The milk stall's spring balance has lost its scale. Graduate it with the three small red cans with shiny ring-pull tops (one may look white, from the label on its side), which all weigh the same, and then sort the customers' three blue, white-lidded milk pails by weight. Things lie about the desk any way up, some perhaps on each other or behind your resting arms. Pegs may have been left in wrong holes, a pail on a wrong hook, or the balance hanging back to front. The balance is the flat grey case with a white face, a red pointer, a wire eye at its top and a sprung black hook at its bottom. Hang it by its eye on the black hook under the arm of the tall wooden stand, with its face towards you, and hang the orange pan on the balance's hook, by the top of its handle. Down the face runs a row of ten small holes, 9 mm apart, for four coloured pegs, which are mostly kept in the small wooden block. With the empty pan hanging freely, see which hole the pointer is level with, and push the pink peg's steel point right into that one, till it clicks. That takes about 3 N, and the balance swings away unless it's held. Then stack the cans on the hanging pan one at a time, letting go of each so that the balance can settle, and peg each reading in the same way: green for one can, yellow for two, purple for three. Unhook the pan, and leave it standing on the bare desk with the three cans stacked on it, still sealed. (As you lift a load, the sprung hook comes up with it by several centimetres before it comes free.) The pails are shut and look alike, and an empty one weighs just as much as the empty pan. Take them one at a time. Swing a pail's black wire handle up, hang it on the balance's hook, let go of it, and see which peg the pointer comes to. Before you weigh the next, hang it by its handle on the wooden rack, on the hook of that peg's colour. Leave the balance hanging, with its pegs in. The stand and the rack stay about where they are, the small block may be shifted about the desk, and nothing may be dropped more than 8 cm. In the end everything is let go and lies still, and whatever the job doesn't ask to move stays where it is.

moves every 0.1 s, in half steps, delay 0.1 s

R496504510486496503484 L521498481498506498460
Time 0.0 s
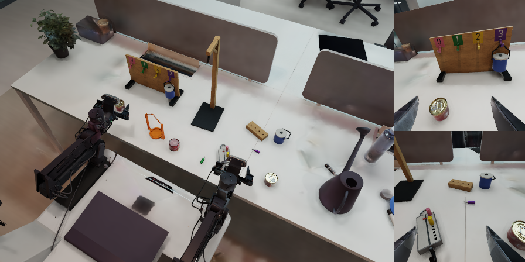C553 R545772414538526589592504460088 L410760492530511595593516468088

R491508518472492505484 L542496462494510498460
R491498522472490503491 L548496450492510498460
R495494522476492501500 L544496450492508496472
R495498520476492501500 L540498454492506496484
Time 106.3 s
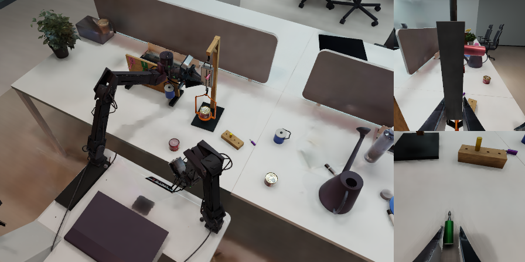C553 R509800432544549575587498450020 L511731493592502462462497408018

R494506500
R496506500
R496506498
R496504498
R496504498
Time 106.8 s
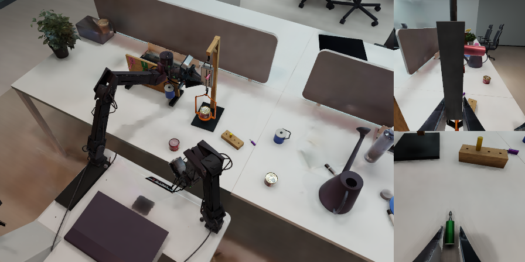C553 R509800432544549575587498451020 L511731493592502462462497408018

R498504498
R498504498
R498504498
R498504498
R498504498
R498504498
R498504498
R498504498498498502480
R498504500500498502480
R504504498500500498490
R504502498498502498490
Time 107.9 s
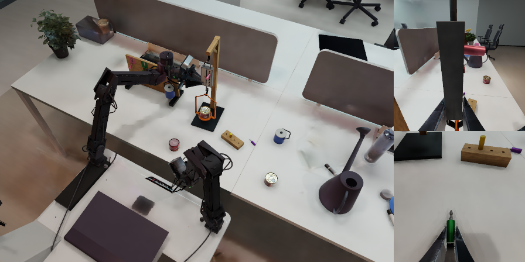C553 R508800433542550576588500452010 L511731493592502462462497408018

R504502498498502498490
R504504498
R504504498
R504502498
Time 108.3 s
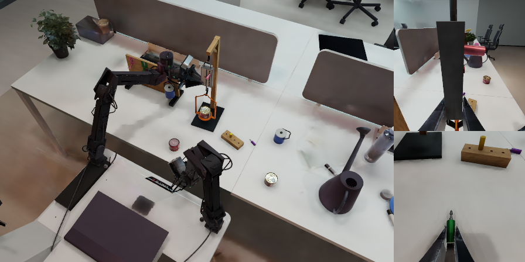C553 R508800433542550576588499452010 L511731493592502462462497408018

R504502498
R504504498
R504504498
R504502498
R504502498
R504504498
R504504498
R504502498
R504502498
R504504498
R504474498
R504442498
R509406518504502496490
R516380543510506494490
R520372557510506492490
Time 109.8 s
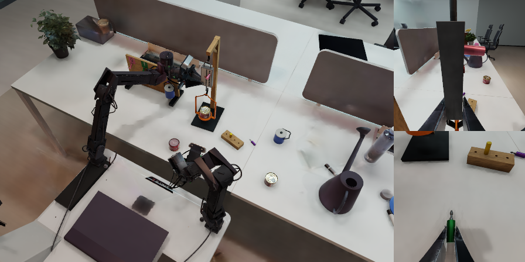C553 R505789435536556575590500457010 L511731493592502462462497408018

R519374559510506490490
R519376559510504490490
R521374559510504490490
R521372559510506490490
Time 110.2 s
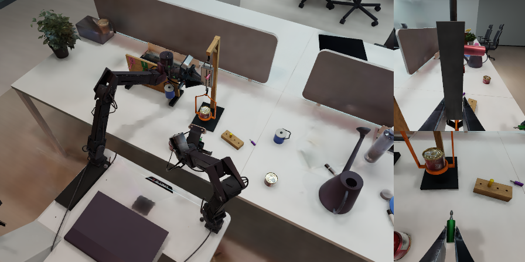C553 R505772444534556576591500460010 L511731493592502462462497408018

R522372557510506490490
R522372557508506492490
R524374557508506492490
R524374557508506492490
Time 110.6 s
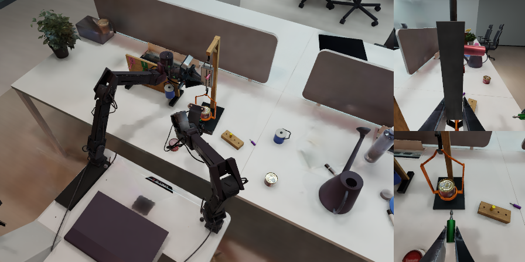C553 R504752455531556577593500463010 L511731493592502462462497408018

R524376555508506492490
R524376555510506492490
R526376557510506490490
R530410545508508490490
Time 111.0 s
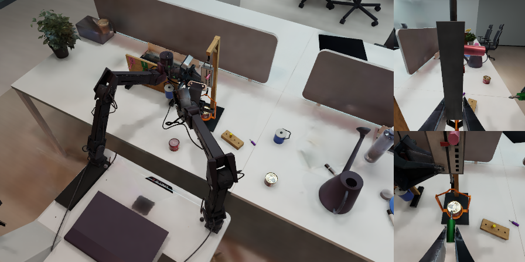C553 R504729468527556578594500467010 L511731493592502462462497408018

R533448529508512492490
R531468521508512492490
R529466521510512492490
R531458519512512495490
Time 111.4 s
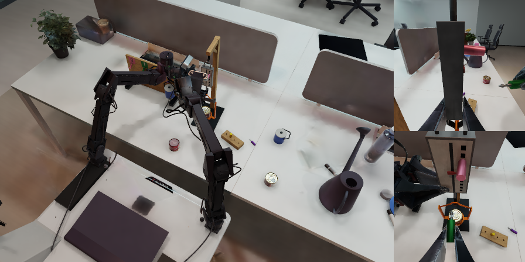C553 R505727472527557577595499468010 L511731493592502462462497408018

R531460517514512495490
R529462517514512493490
R529460521514514493490
R527460517514514495490
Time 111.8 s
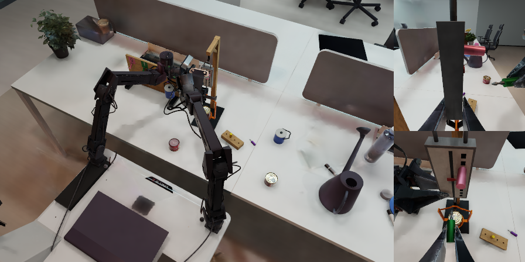C553 R506726475527557577595499468010 L511731493592502462462497408018

R528462509514514495490
R528464505512514495490
R528466505512514495490
R528466505514514495490
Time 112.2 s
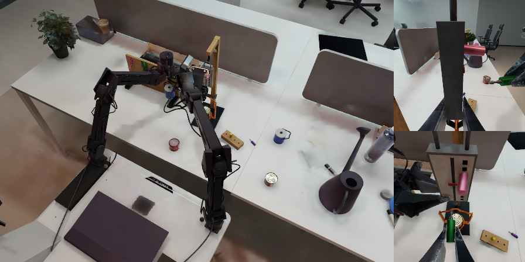C553 R506725476527557577595499468010 L511731493592502462462497408018

R526466505514514493490
R524470503512512495490
R518478501508508496490
R510484500504504498490
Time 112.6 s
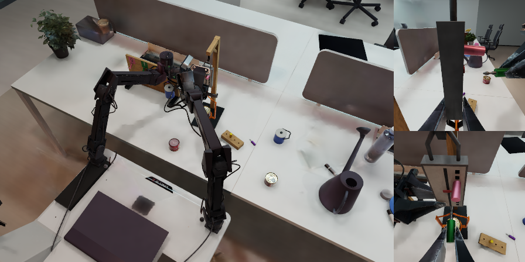C553 R508723476531554578593499464010 L511731493592502462462497408018

R506490500
hold
hold
hold
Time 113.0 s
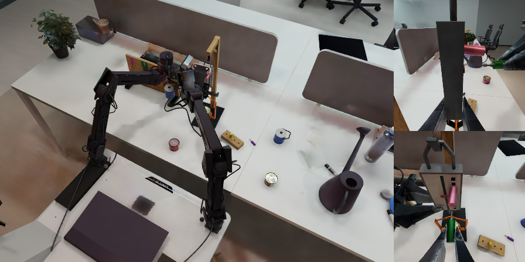C553 R509721477532552579593499463010 L511731493592502462462497408018

R504500502
R508500506
R510498510
R507502514
R501506516
R497506514
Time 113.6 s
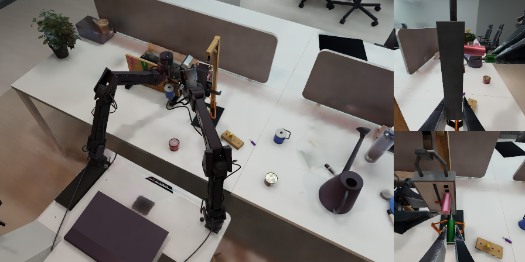C553 R512720478534552579592498462010 L511731493592502462462497408018

R494504510
R496504506
R496506504
R494506504
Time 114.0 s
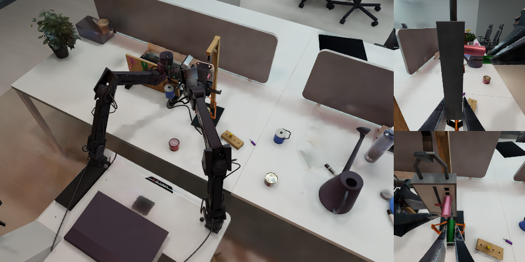C553 R512720479533552579592498462010 L511731493592502462462497408018

R494506504
R496504502
hold
hold
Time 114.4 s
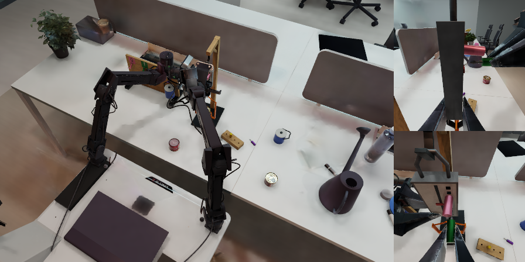C553 R512721479533552579593498463010 L511731493592502462462497408018

hold
R500500506
R499500512
R503500514
R505500512
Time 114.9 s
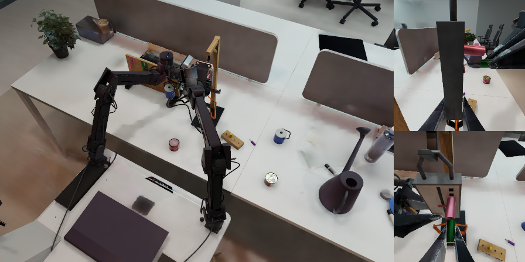C553 R511721481532552579593499463010 L511731493592502462462497408018

R505498512
R507498512
R506498508
R504498504
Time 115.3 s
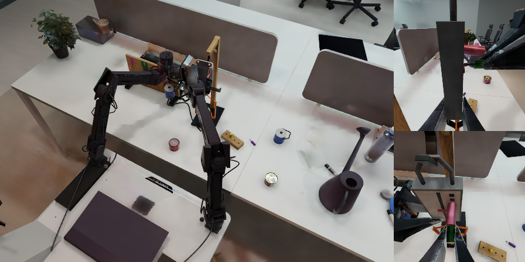C553 R512721482532553579593498463010 L511731494593502462462498407018

R504498504
R504498504
R504498504
R504498504
R504498504
R504498502
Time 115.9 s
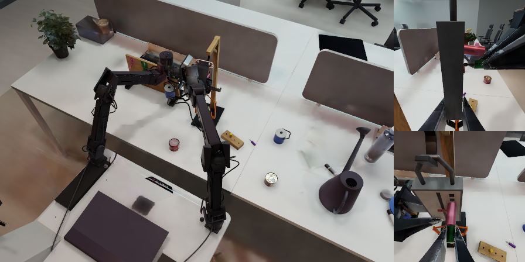C553 R512721483532553579593498464010 L511731494593501462462498407018

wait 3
R502498498
R500500492
R500498492
R502500492
R502500496
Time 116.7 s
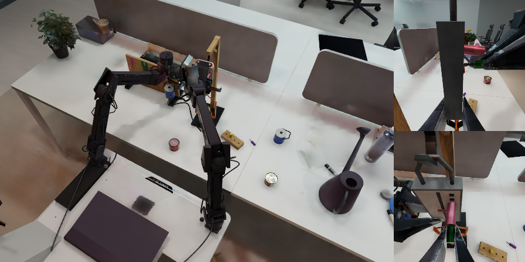C553 R512721483531552579593499464010 L511731494593501462463498407018

R504500500
R504498502
R504498504
R506500502
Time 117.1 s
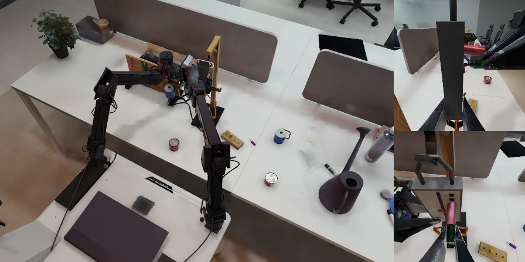C553 R512721483531552579593499464010 L511730494593501463463498407018

R506500500 L498500496
R504500500 L498500496
R504500500 L498500496
R506500500 L498500496
R504500500
R504500500
R504500500 L500500496
R504500500
R504500500
R504500500
R504500500
R504500500
R501498488
R497498480
R497500478
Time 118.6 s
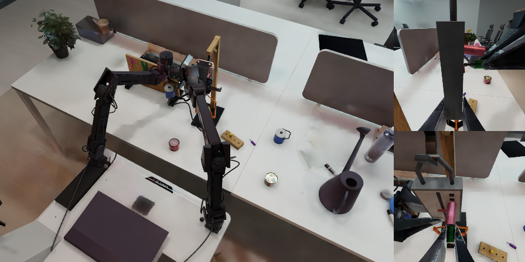C553 R512721482531553579593499464010 L511731493592502462462497408018

R499498484 L500500504
R499498488 L500500508
R500498494 L500498510
R502498500 L502500508
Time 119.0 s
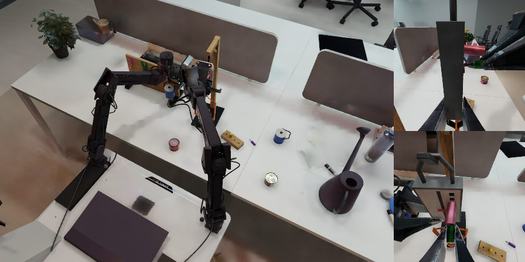C553 R512721482532552579593499463010 L510731492592502460460496408018

R500500502 L502500510
R500502504 L501498512
R500502502 L502498510
R500500502 L502500508
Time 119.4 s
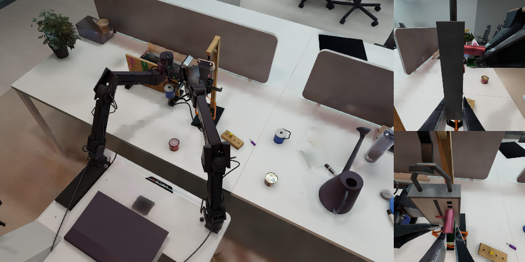C553 R513721484532551580593500463010 L511731493592502461461497408018

hold
R498502494
R498502492
R498502494
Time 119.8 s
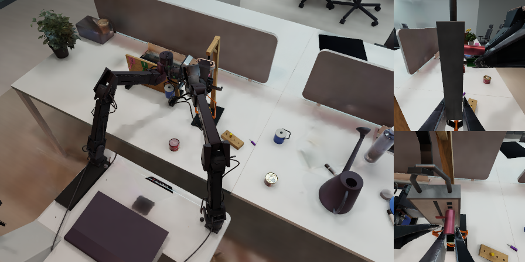C553 R513721484532552580593500463010 L511731493593502462462498407018

R498502494
R498502492
R498502494
R498502494
R498502494
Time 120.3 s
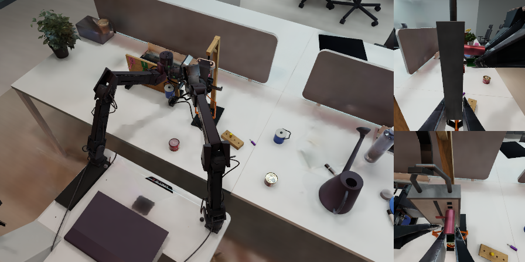C553 R513721484532552579593500463010 L511731493592502462462497408018

R500502496
R500502496
hold
hold
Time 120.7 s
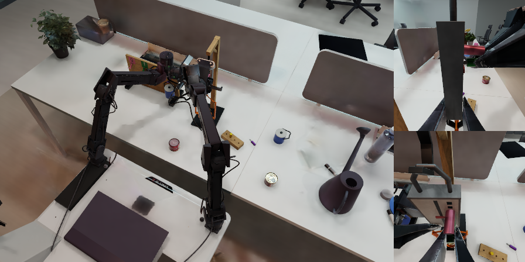C553 R513721484532552579593499463010 L511731493592502461461497408018

hold
hold
R502500504
R504500510
R505500514
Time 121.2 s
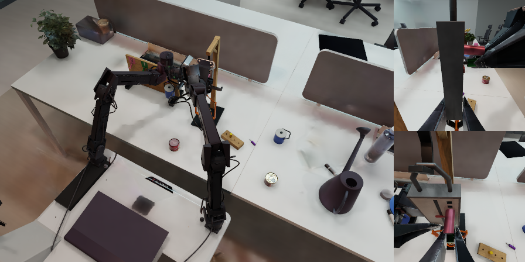C553 R513721484532553579593498463010 L511731493592502461461497408018

R507500520
R505500516
R503500512
R504500510
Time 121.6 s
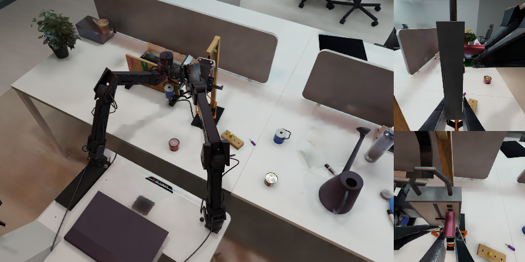C553 R514721485532553578593498464010 L511731493593501462462498407018

R504500510
R504500510
R502500510
R502500506
hold
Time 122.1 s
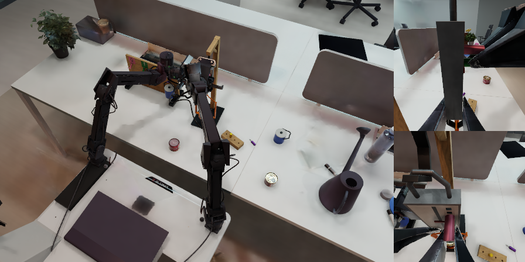C553 R514721486532553579593498463010 L511731493592501462462497408018

hold
hold
hold
hold
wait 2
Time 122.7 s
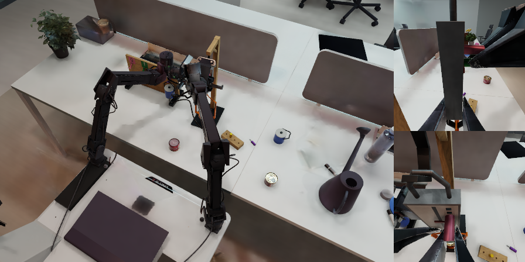C553 R514721486532553579593499464010 L511731494593501462462498407018

R502500500502500500514 L500500498498500500522
R502500500502502500510 L500500498498500500522
R500498500500500500507 L500500498500500500516
R490498496 L502498504
R488500495 L502498504
